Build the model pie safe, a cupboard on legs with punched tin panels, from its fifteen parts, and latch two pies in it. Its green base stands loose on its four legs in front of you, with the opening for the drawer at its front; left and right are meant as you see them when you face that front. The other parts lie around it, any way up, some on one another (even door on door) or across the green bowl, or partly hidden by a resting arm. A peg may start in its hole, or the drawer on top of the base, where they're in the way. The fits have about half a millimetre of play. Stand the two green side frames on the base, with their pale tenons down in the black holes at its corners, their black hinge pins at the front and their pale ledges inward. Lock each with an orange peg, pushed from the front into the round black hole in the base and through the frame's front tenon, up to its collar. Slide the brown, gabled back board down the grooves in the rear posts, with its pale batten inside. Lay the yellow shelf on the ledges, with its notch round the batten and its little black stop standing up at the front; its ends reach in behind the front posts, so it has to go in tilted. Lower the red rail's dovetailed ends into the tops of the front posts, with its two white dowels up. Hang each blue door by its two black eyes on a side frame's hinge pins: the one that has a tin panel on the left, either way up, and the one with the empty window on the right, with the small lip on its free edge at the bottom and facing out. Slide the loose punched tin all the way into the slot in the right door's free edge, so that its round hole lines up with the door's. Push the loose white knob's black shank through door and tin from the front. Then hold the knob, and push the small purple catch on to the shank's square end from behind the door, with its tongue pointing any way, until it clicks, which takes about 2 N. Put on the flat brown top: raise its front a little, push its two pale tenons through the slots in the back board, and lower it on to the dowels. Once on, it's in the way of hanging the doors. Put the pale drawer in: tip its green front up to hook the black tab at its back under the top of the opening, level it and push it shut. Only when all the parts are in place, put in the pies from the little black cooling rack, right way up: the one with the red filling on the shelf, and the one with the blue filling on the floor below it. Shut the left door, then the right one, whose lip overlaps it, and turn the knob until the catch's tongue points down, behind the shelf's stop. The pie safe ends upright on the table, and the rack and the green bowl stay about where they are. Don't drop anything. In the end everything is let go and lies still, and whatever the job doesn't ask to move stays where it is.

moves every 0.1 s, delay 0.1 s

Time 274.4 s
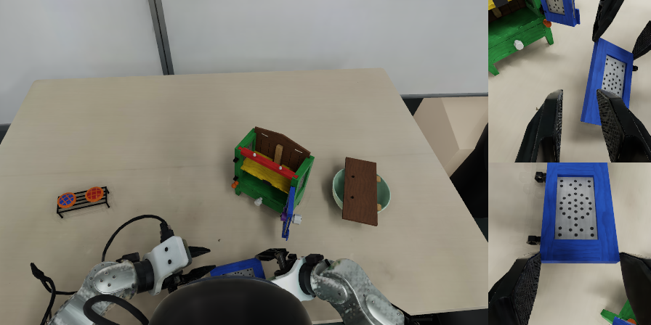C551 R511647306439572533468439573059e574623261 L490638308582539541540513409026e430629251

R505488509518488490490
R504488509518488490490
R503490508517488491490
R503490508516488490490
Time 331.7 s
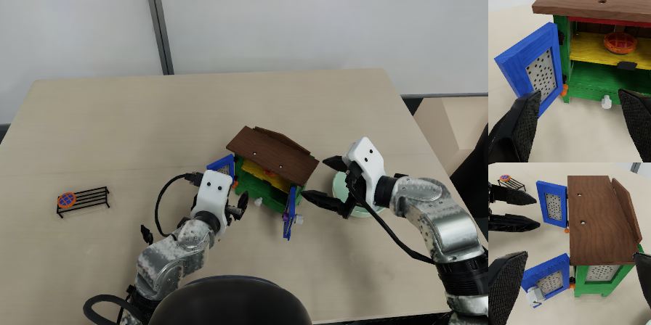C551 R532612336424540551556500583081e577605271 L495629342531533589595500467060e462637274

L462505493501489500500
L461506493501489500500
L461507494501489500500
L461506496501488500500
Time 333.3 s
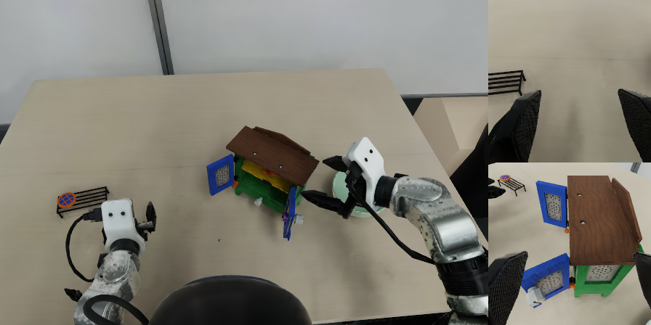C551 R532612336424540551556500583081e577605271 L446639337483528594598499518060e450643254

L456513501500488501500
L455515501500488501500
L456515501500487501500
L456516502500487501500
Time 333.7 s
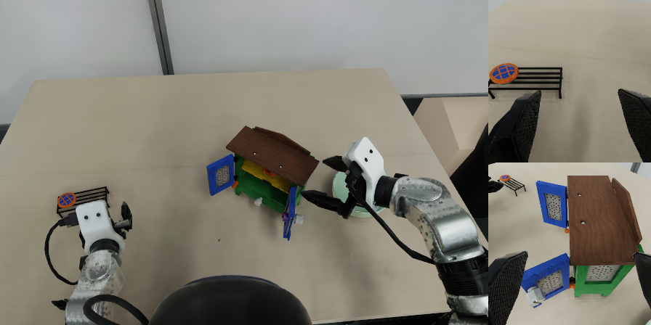C551 R532612336424540551556500583081e577605271 L431643337469527591594498533060e448642253

L457515504500487502500
L460513504501489502500
L470510502500492502500
L476509503500494502500
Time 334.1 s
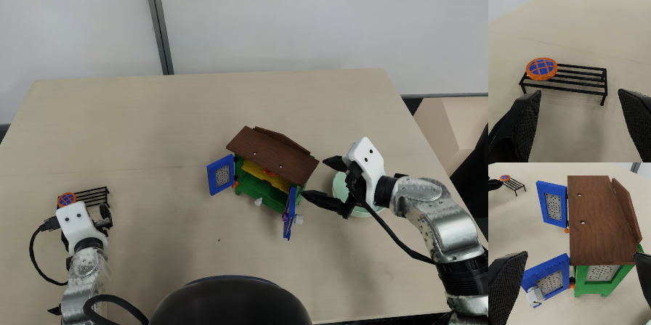C551 R532612336424540551556500583081e577605271 L418648339456527586589498546060e448642256

L480508505500495502500
L481508505500496502500
L484507504499497502500
L486506503
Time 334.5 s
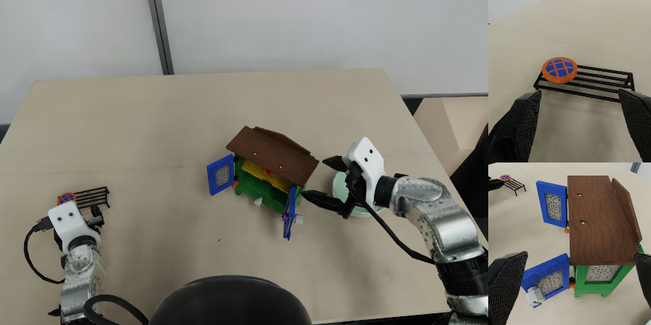C551 R532612336424540551556500583081e577605271 L412651340451526583586497551060e448641258

L489505502499498502500
L490503502
L490502502500498501500
L490503502
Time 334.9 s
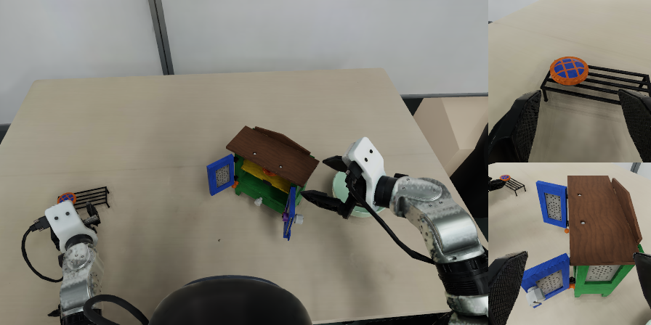C551 R532612336424540551556500583081e577605271 L409653341449526582585498553060e447640260

L491502502
L493500501
L496499500
L497498500
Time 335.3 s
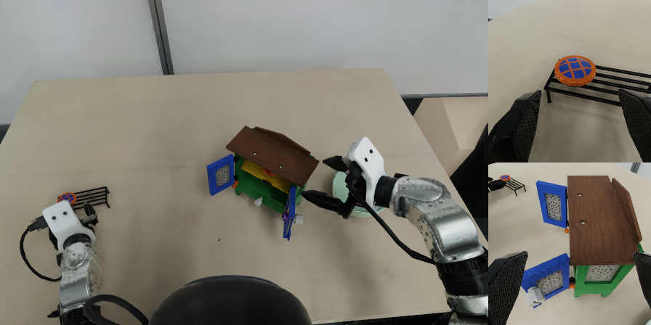C551 R532612336424540551556500583081e577605271 L407655342449527581584497554060e447639262

L497498500
L498498500
L498497500
L499498500
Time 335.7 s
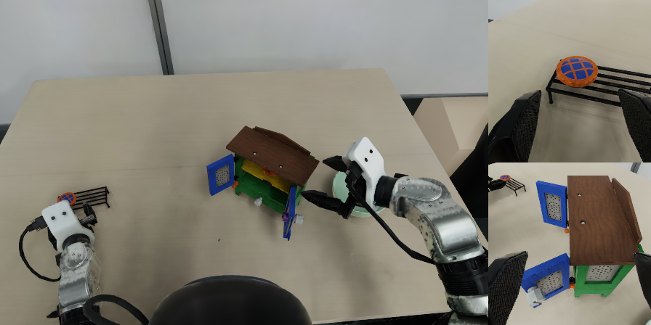C551 R532612336424540551556500583081e577605271 L406654342448526581584498554060e447639262

hold
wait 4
L495502506
L492503510
L491505512
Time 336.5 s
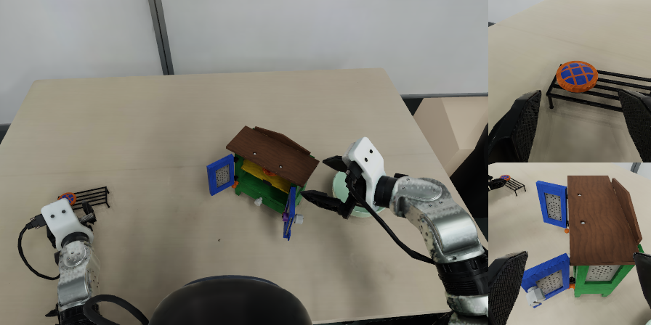C551 R532612336424540551556500583081e577605271 L405654343449526582584498554060e446639263

L494506506
L495505505
L495503506
L495502507500499501500
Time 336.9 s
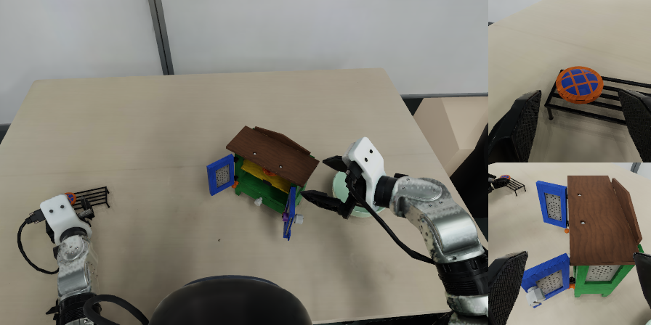C551 R532612336424540551556500583081e577605271 L403655346449526582584499554060e445636267

L495504506
L495504506
L496503506
L498503504500500500460
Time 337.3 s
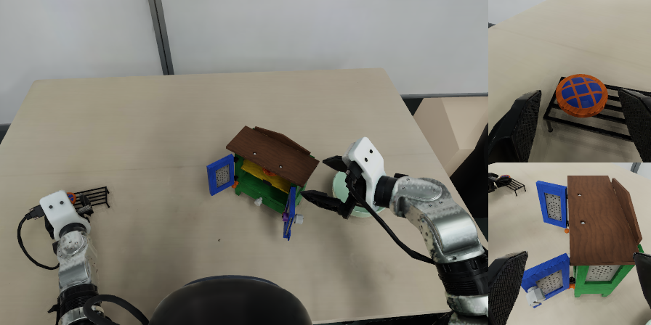C551 R532612336424540551556500583081e577605271 L402656349448525581584499554060e445634270

L499502502500500500460
L500500501500500500460
L500499501500500500462
L500499501500500500462
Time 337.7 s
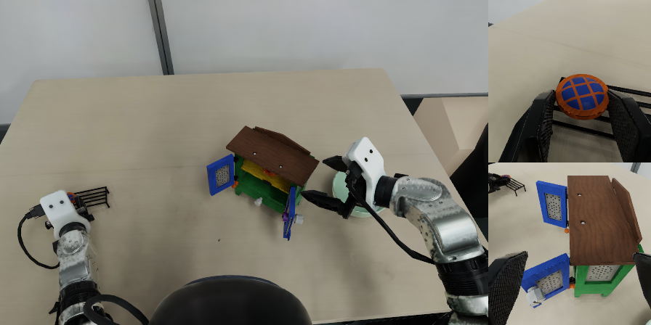C551 R532612336424540551556500583081e577605271 L401656349448526581584499554039e445633271

L500499501500500500462
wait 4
L500495500
L500489500
L503483498501503500490
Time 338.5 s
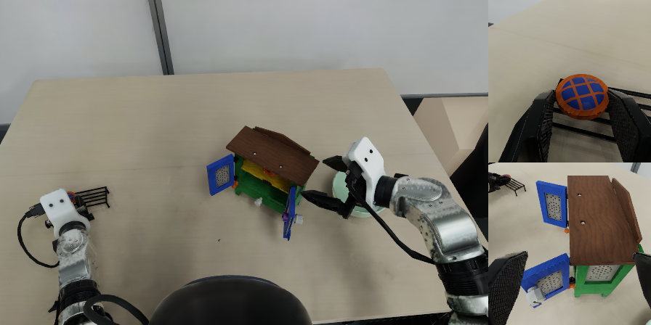C551 R532612336424540551556500583081e577605271 L401655350448526582584500554039e445633271

L505483495500505499490
L518484490500511499490
L530485487500515499490
L532487487501514498490
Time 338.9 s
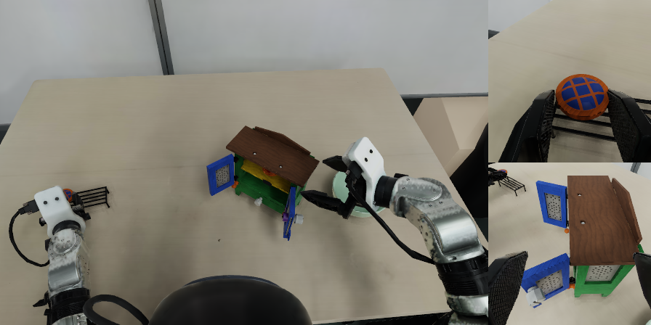C551 R532612336424540551556500583081e577605271 L404650347454526585588502547039e443635266

L535488489502514498490
L538491488501513498490
L542494486501514498490
L529496491501509497490
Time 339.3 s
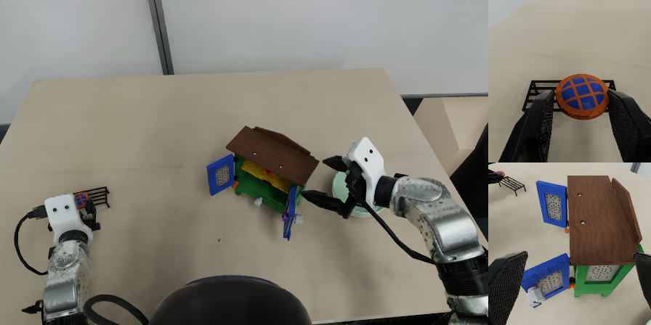C551 R532612336424540551556500583081e577605271 L416646343469526591595502532039e443638257

L529497492501509498490
L534499491500510498490
L541499488500512498490
L528499491500508497490
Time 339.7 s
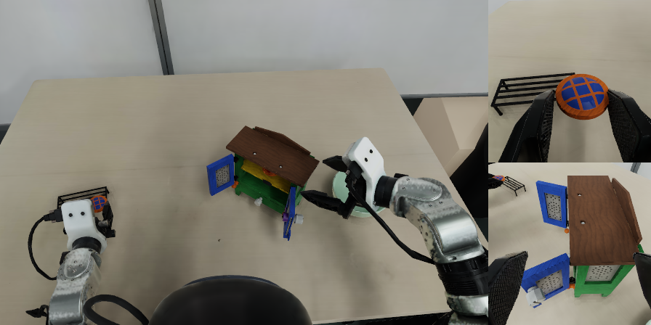C551 R532612336424540551556500583081e577605271 L427645340480525595598502520039e443640253

L528499492500508497490
L533501491499509498490
L541502490499511498490
L528502493499507498490
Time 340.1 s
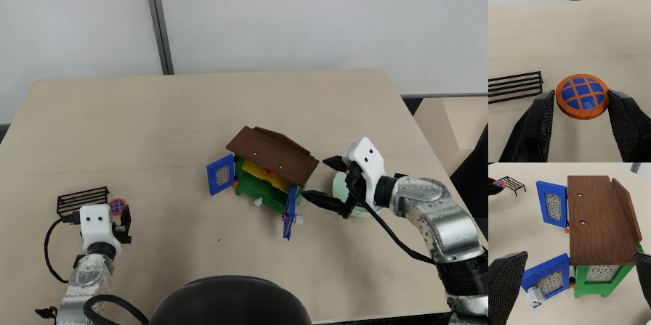C551 R532612336424540551556500583081e577605271 L439644338492525596600501508039e444641250

L528502493499507498490
L533502493499508498490
L541502492499511497490
L527503494499507498490
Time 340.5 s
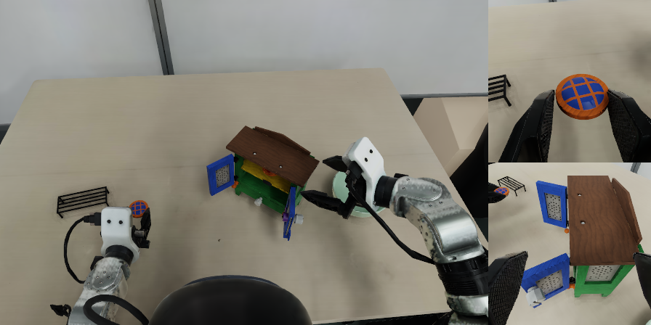C551 R532612336424540551556500583081e577605271 L450643337502525597600501497039e446642249

L527503495499507498490
L533503495499508498490
L541502495499510498490
L542501497499510499490
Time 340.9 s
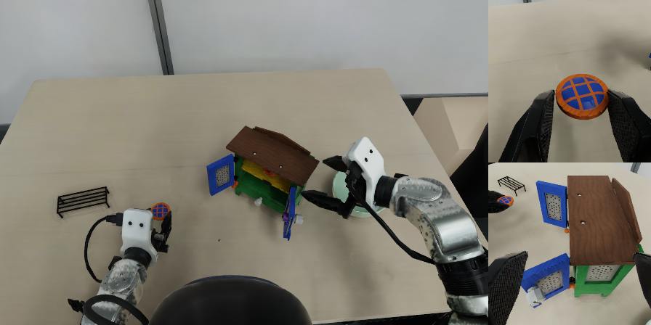C551 R532612336424540551556500583081e577605271 L462643336513525596599500486039e447642250

L542502499499510499490
L542503499499511499490
L527504499499507499490
L527504500499507499490
